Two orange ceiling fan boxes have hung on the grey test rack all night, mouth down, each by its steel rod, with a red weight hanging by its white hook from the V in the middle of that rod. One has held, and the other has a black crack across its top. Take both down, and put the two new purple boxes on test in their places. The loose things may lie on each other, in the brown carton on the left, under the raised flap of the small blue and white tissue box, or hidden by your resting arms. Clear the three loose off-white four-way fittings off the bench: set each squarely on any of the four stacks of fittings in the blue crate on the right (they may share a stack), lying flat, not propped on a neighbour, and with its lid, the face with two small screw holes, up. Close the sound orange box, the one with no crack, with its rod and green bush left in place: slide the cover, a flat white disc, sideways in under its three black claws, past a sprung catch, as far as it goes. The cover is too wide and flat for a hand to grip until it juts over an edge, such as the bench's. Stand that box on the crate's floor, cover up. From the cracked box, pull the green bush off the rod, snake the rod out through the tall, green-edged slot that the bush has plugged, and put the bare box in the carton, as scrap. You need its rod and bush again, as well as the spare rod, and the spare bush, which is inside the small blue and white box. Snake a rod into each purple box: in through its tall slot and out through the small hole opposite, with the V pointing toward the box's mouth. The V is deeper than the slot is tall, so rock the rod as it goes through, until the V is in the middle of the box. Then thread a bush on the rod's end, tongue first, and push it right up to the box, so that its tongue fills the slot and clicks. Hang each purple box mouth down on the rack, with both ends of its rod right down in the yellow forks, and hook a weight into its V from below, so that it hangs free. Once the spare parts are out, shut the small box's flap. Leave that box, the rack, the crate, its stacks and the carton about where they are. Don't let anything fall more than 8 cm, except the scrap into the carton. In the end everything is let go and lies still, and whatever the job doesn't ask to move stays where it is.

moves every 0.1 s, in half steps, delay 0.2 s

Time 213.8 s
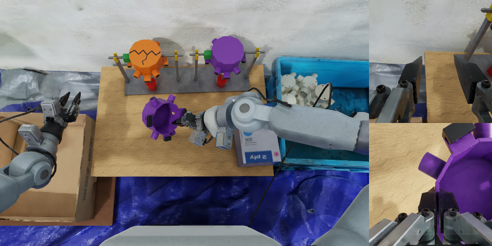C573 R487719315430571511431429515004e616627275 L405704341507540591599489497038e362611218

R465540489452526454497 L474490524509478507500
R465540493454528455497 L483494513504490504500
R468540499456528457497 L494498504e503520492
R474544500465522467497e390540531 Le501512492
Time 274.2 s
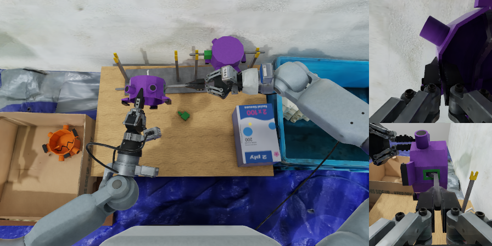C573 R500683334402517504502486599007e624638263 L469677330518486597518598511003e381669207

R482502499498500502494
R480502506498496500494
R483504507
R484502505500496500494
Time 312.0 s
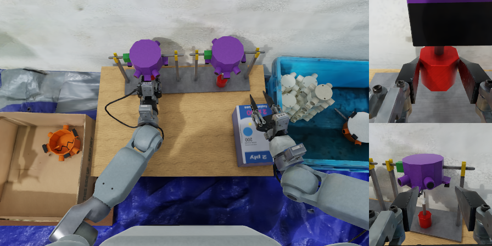C573 R558698334472512595596499528045e640629228 L467735374499522597600499501042e422698225

L500512494498500500507
L500510494
L500508496
L500506498
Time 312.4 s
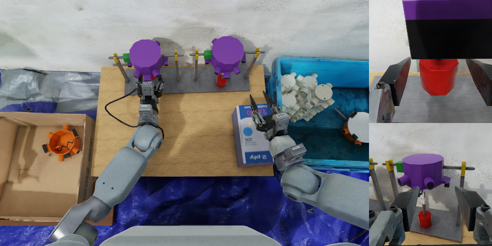C573 R558698334472512595596499528045e640629228 L467734375499521598600499501065e422698225

L500504498
hold
hold
hold
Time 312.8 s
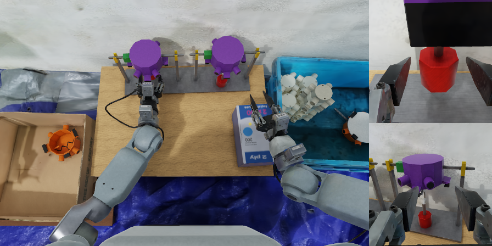C573 R558698334472512595596499528045e640629228 L467735374499522598600499501065e422698225

hold
L499500492
L501498484
L501490462
L500484446
L505484433
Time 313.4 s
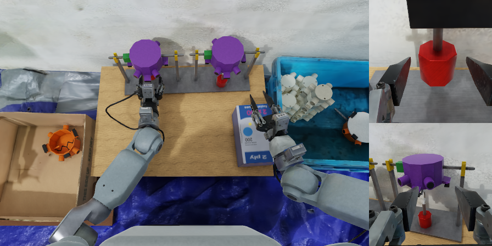C573 R558698334472512595596499528045e640629228 L467735372499522598600499502065e421698222

L509482431
L531488441500512500500
L554496452500520500500
L588508475502534500500
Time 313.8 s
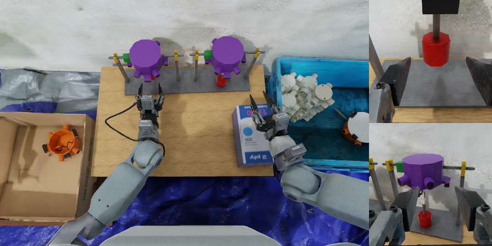C573 R558698334472512595596499528045e640629228 L469733359500522598600499500065e417697214

L620518492502546500500
L621526504502548502500
L619526507502548500500
L619530505502548500500
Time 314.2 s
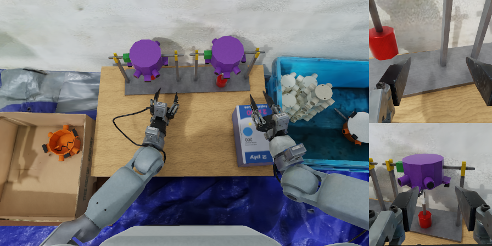C573 R558698334472512595596499528045e640629228 L489735354526521594597498474065e414695215

L619530507502548502500
L611528507502544502500
L599522508502538500500e539504563
L565518507502526500500e534504543
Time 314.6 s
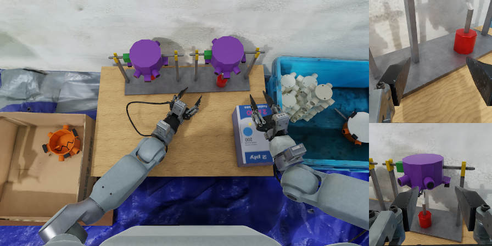C573 R558698334472512595596499528045e640629228 L514740353557520580582498442065e416695227

L539512507502516502500
L514510505500508502500
L506502504
hold
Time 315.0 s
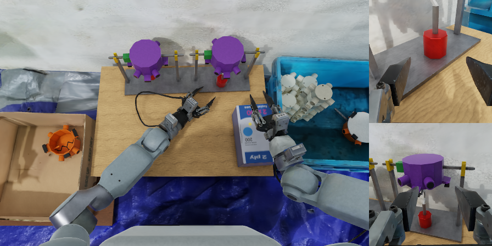C573 R558698334472512595596499528045e640629228 L526743353570519569571498429065e421696236

hold
L500496502
L500496502
hold
hold
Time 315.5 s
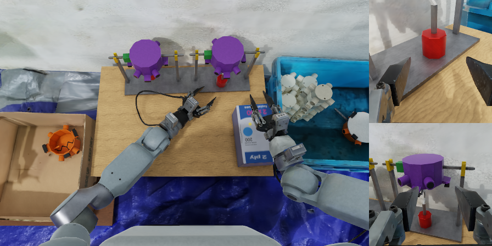C573 R558698334472512595596499528045e640629228 L527744354570519569570498429065e422696236

hold
L507500507
L511502513
L526506530
L538512543
L540510547
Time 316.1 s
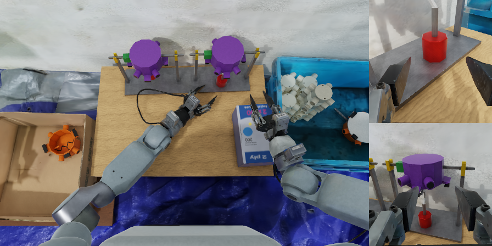C573 R558698334472512595596499528045e640629228 L529744356570519569570498429065e424696239

L533514541
L529516536
L528514530e530488544
L520510522e519486539
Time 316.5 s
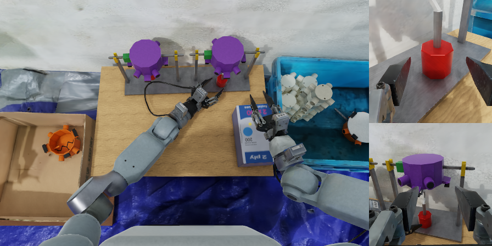C573 R558698334472512595596499528045e640629228 L536745364570518569570498429065e433695246

L514510519
L507508509500500502460
L502504502500500500460
L500502500500500500460
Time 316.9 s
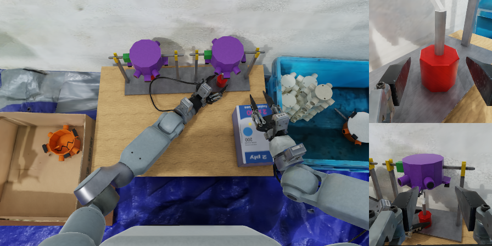C573 R558698334472512595596499528045e640629228 L540746369570519569570499429060e437694252

L500502500500500500460
L500502500500500500460
L500502500500500500460
hold
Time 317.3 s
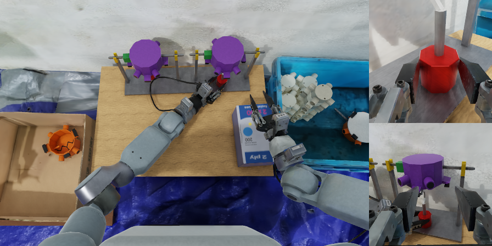C573 R558698334472512595596499528045e640629228 L540747369570519569570499429042e437694253

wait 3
L500496504
L499488508
L498490526
L497490540500496500490
L494492551
L496492550e517478543
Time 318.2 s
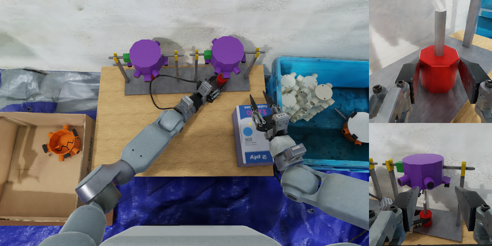C573 R558698334472512595596499528045e640629228 L541746370571519568569498428042e438693254

L497482540e505478538
L498474530
L501466516
L503458512
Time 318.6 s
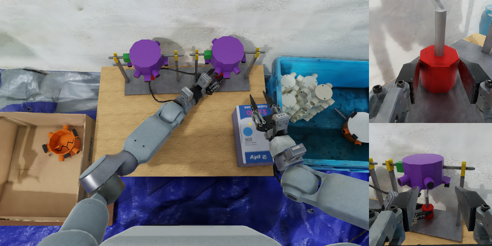C573 R558698334472512595596499528045e640629228 L540746379569521569571498430042e441690261

L505464508
L506470506
L504478506
L504480506
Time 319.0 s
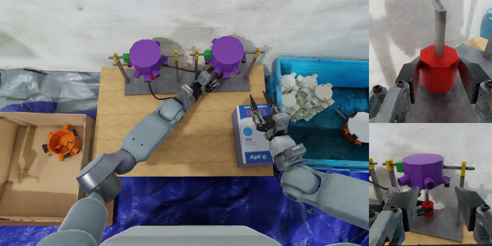C573 R558698334472512595596499528045e640629228 L539744380569521569571499430042e440689261

L502480506
L502480506
L502484506
L502490504
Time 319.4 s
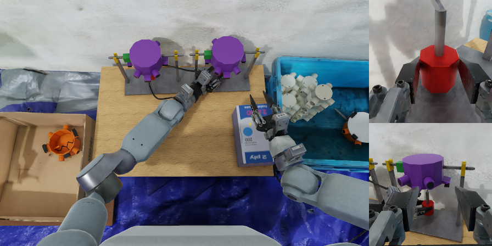C573 R558698334472512595596499528045e640629228 L540743380569520569571498430042e440689261

L500492504
L500494502
L502496502
hold
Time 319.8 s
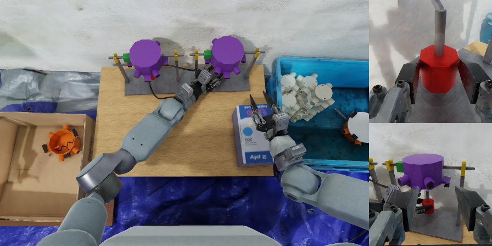C573 R558698334472512595596499528045e640629228 L540742380569520569571498430042e440689261

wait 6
L500496498
L500490498
L500480498
L500476498
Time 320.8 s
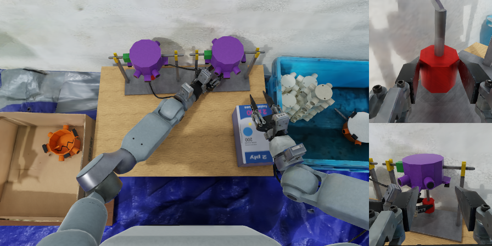C573 R558698334472512595596499528045e640629228 L540741380569519570571499430042e439689261

L500472500500498498490
L502470498
L502472496e473490508
L500472498e471488512
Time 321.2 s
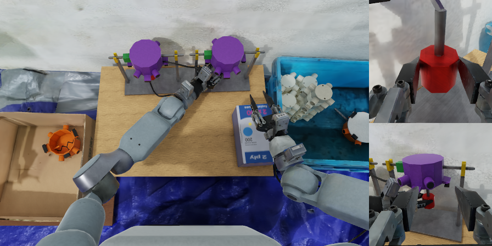C573 R558698334472512595596499528045e640629228 L540736381569519570572498430042e437689261

L502478498
L504480498
L502492496
hold
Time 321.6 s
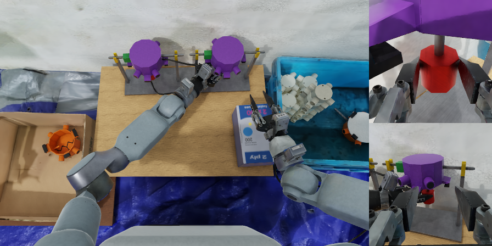C573 R558698334472512595596499528045e640629228 L540731381569518570572498430042e433687262

L499500492
L499502486
L500504474
L501506468
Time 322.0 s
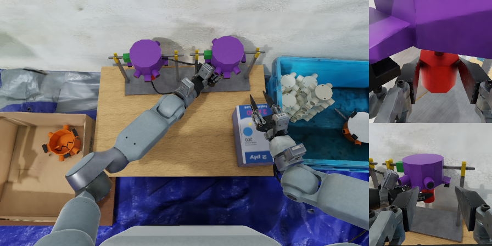C573 R558698334472512595596499528045e640629228 L540730380569518570572498431042e432687262

L502504470e477498494
L502502476e480496498
L503500486
L504496494
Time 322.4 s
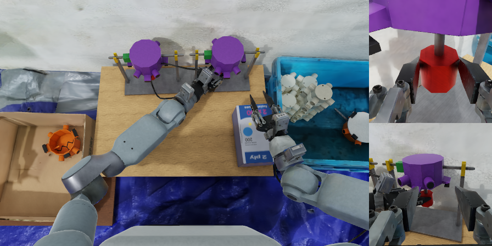C573 R558698334472512595596499528045e640629228 L540730375568519570572498431042e430688260

hold
hold
hold
hold
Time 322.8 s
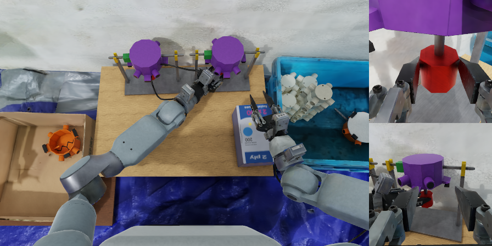C573 R558698334472512595596499528045e640629228 L540730374569519570572498430042e429688260

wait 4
L500508500
L498514500
L498520500
L502520498
L504518498
L502518500
L502512500
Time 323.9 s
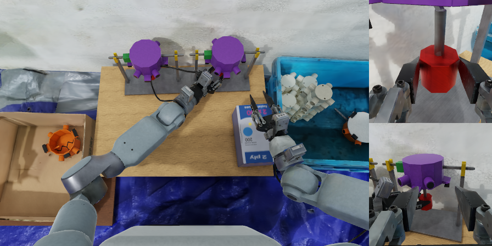C573 R558698334472512595596499528045e640629228 L540733374569519570572498431042e429688260

L502508500
L502504500500500500524
L502504498500500500524
L502504498500500500522e496494506
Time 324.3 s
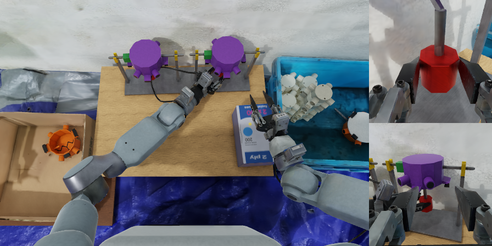C573 R558698334472512595596499528045e640629228 L540734374569518570572498431042e430688260

L498510498498500502507e496494506
L496512498
L494510500
L498508498
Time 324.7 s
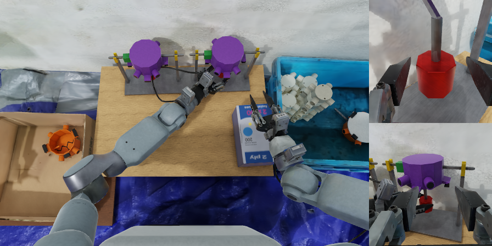C573 R558698334472512595596499528045e640629228 L541734374569518570572498430065e430688261

L498506498
hold
hold
hold
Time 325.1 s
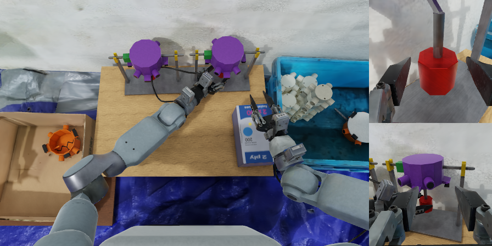C573 R558698334472512595596499528045e640629228 L541734374569518570572498430065e430688261

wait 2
L494498494
L487496487
L473492468
L464486455
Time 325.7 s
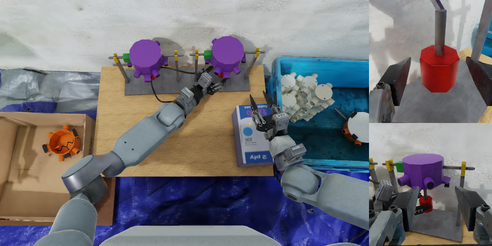C573 R558698334472512595596499528045e640629228 L539735374568519570572498431065e428688260

L458482445
L459476443
L457454433
L452434428
